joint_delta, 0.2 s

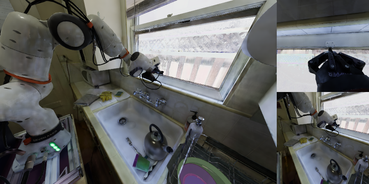R joints -24 30 24 -104 25 197 -34, 826 -111 350, 87 -8 -48, 9 100 1, 0. Camera 176 -539 556, 57 67 -47, 76 -65 1

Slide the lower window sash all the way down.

R489525512499485531498501
